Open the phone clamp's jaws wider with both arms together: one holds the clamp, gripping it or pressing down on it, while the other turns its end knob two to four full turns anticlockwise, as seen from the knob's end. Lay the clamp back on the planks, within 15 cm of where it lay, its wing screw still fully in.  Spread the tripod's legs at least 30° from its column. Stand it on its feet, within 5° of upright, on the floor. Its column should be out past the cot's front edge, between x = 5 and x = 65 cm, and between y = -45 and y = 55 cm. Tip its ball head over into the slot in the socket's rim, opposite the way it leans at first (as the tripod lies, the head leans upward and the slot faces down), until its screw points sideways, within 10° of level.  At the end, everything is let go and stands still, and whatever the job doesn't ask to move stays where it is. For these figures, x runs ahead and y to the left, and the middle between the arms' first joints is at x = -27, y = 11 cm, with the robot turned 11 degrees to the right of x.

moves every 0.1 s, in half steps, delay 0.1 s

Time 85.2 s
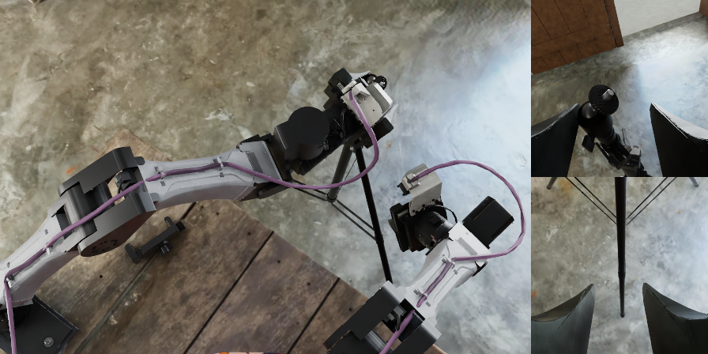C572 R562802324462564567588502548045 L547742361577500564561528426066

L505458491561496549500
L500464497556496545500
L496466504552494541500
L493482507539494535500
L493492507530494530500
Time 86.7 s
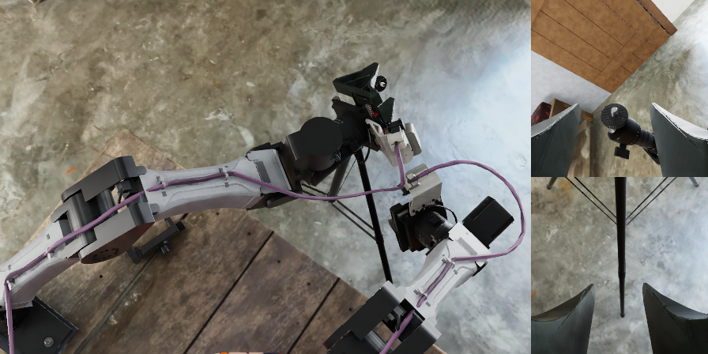C572 R562802324462564567588502548045 L547736360576501565544573448066

L501510501
L501510501
L501512501
L501512501
L501512501
L500512500
L500512500
L500510503
L502506504497500500500
L502506504
L502506504
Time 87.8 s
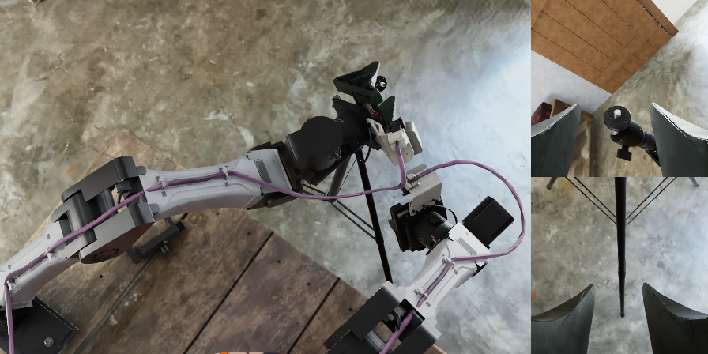C572 R562802324462564567588502548045 L547735361576500566545573448066

L500512503
L500514503
L500514503
L500514503
L500512503
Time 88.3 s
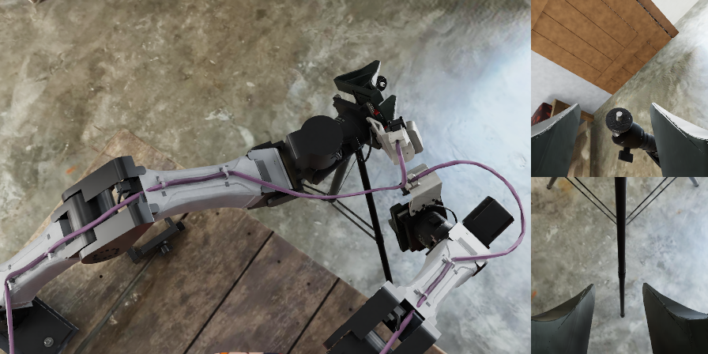C572 R562802324462564567588502548045 L547736361576500566545573448066

L501508501
L500502500
hold
hold
L501502499500500500460
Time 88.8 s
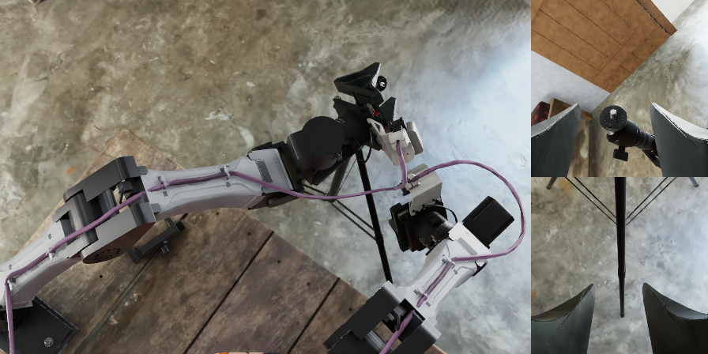C572 R562802324462564567588502548045 L548737361576501566545573448066

L500504500500500500460
L500502500500500500460
L500504500500500500473
L493498507494500495476
L487494515489498488476
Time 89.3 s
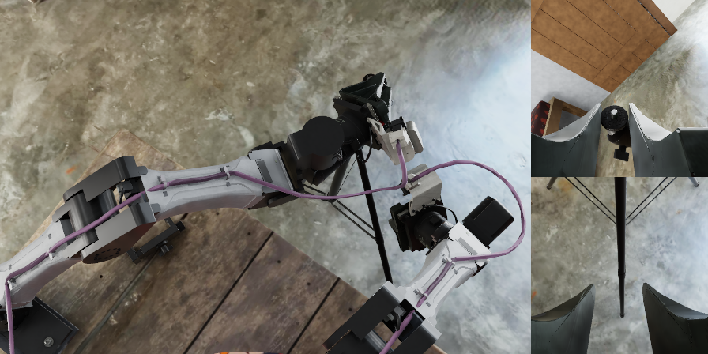C572 R562802324462564567588502548045 L547737361575501566545573448025

L480490519478498477476
L474488525467498468490
L470490530452498457490
L465494533441498449490
L462500533433498445490
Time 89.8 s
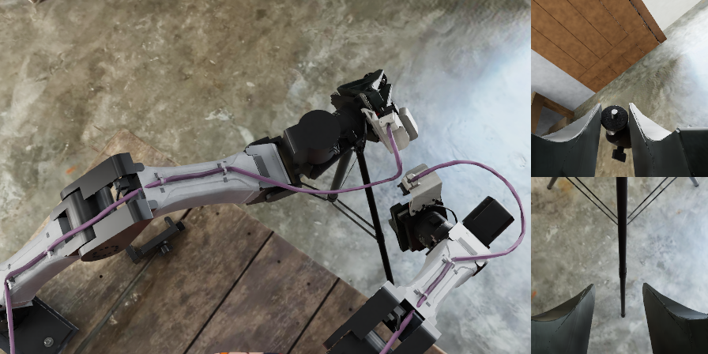C572 R562802324462564567588502548045 L547735363575499566555555437025

L462508530429498444490
L466516526429498444490
L466524523428498446490
L467532522428498446490
L467536522428500446490
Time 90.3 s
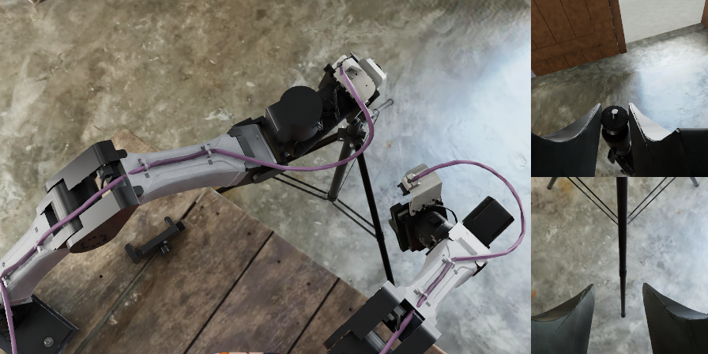C572 R562802324462564567588502548045 L544734367575498566566505425025

L468542520431500448490
L470546519431500451490
L471550517432500455490
L473554516434500457490
L474556514437502459490
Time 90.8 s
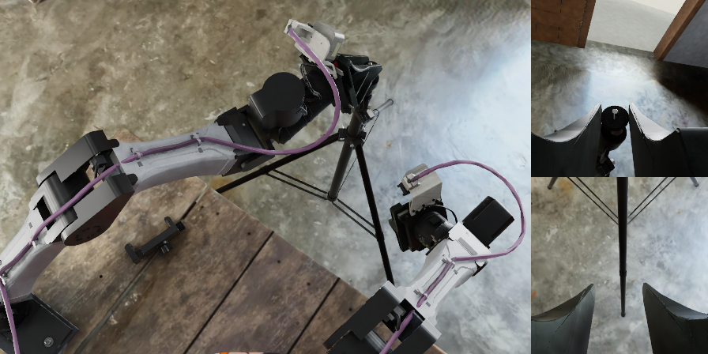C572 R562802324462564567588502548045 L541734369574497567559456432025

L474560514440502462490
L478562512441502463490
L479564511441502463490
L482568508441502463490
L483570507441504463490
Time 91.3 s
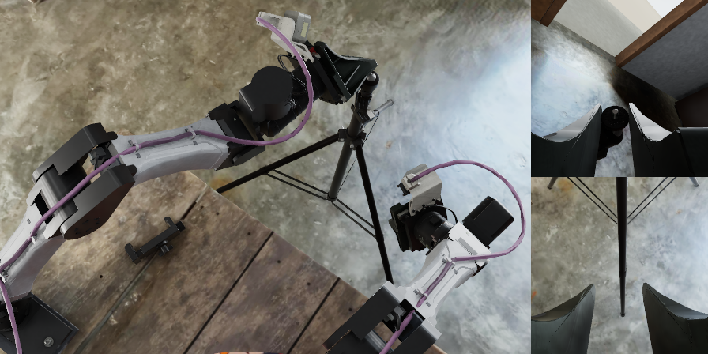C572 R562802324462564567588502548045 L540736371574497567541422452025

L485570508441504463490
L486568506441504463490
L486562504441502463490
L487558502443504462490
L490550499449504464490
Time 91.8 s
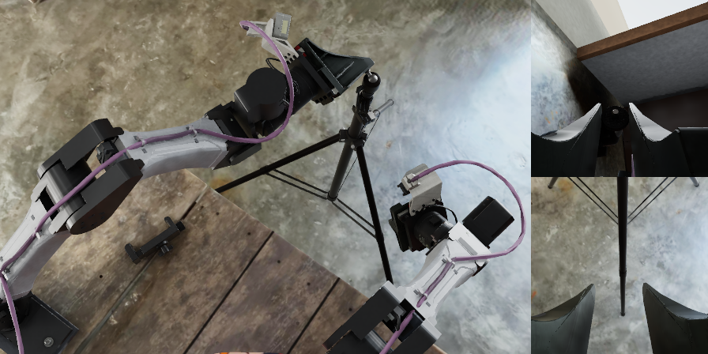C572 R562802324462564567588502548045 L539739372574497567516404478025

L491544498453504469490
L490534496462504477490
L490526496469504480490
L491520495478504486490
L491514495484502491490
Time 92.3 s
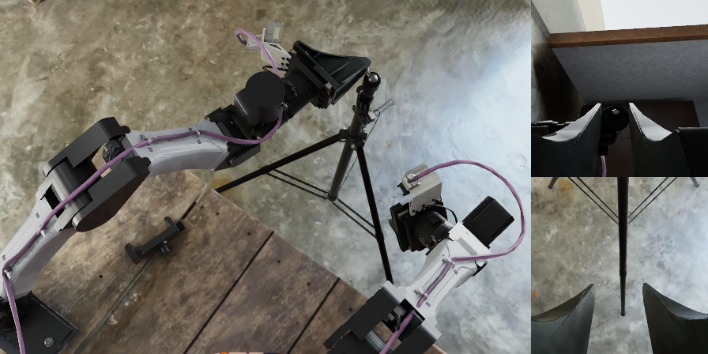C572 R562802324462564567588502548045 L539741372574498568500400497025

L491514495488502495490
L491514495490502496490
L491514495491502498490
L491512495491502498490
L491512495491502498490
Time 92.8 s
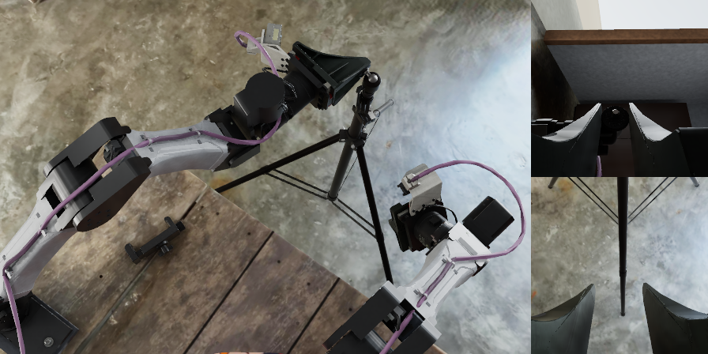C572 R562802324462564567588502548045 L539741372574498568498400500025

L493512496494502500490
L494510497
L494510497
L494508500
L496508502
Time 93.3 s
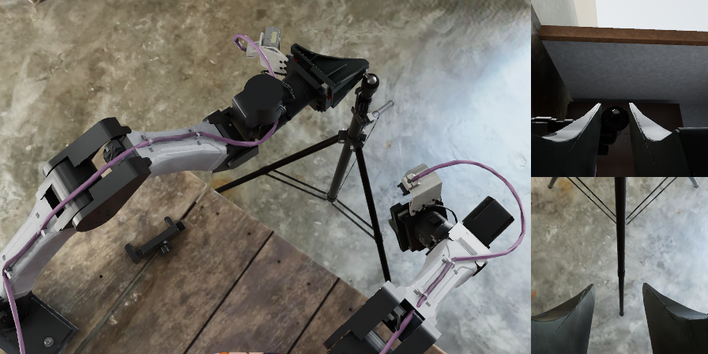C572 R562802324462564567588502548045 L539742371574498567495400503025

L496508502
L499508501
L497506503
L497506503
L497506503
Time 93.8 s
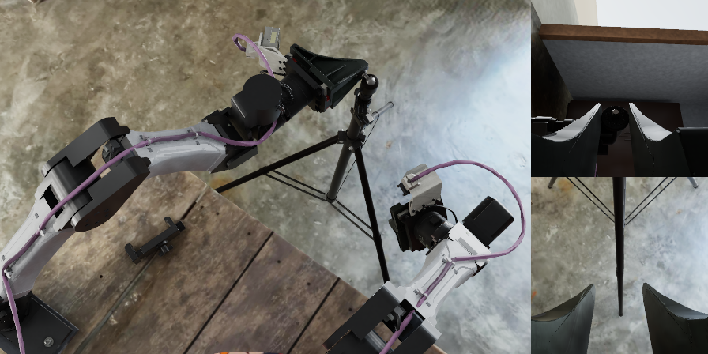C572 R562802324462564567588502548045 L538742371575499567495400503025

L499506501
L499506501
L499506501
L499506501
L499506501
L499506501
L499506501503500503538
L500506503501500501538
L500502503500500500530
L507472501499500489500
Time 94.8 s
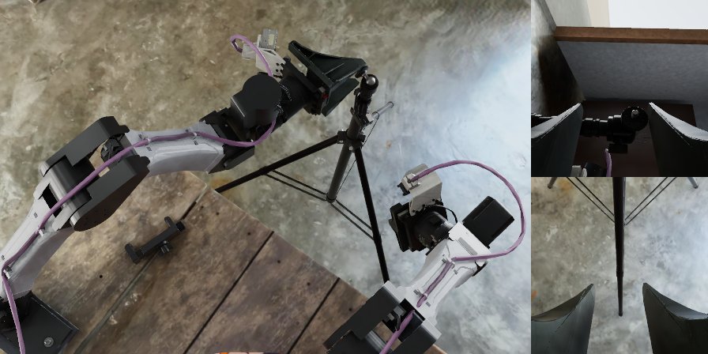C572 R562802324462564567588502548045 L537746372574504567503400503062

L510472498499500489500
L510472498499500489500
L510472498499500489500
L510476498499502489500
L507480498500502492500
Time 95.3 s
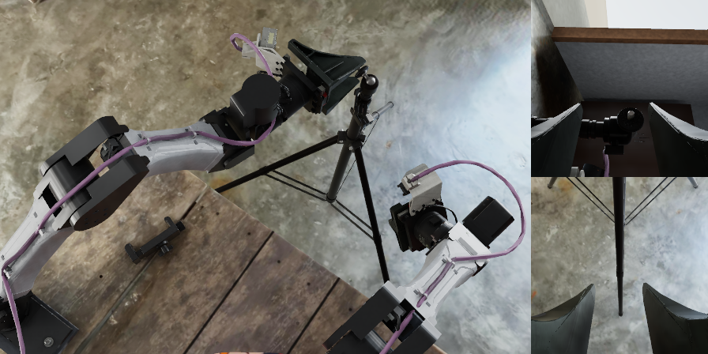C572 R562802324462564567588502548045 L537744372574501567499400502062

L504492498
hold
hold
hold
hold
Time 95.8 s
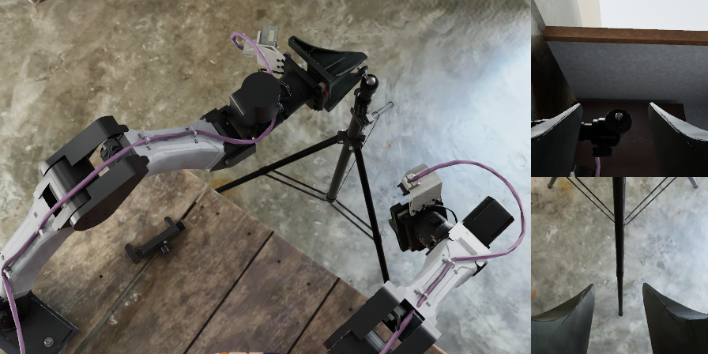C572 R562802324462564567588502548045 L537743372574500567497400503062

L497500503
L495500506
L486500512
L478500515
L463502515
L450506511
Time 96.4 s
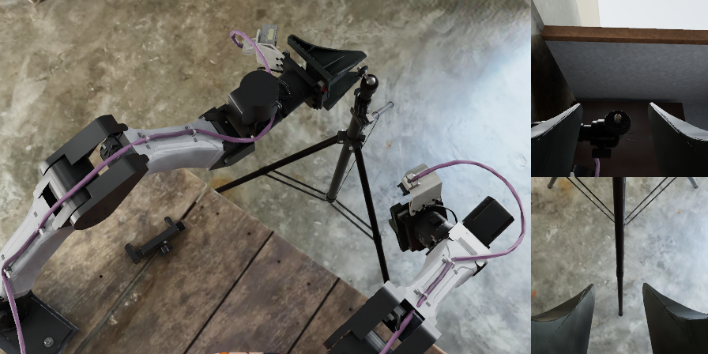C572 R562802324462564567588502548045 L537742373574499567496400502062

L440510495
L438490482
L445460475
L450444474505502494500
L461448478504500496500
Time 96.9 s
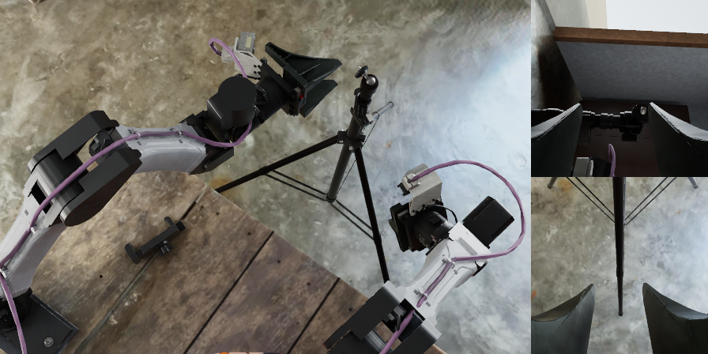C572 R562802324462564567588502548045 L527748372574502567499400504062

L468462485
L477470490
L480470493
L481468494
L483466495
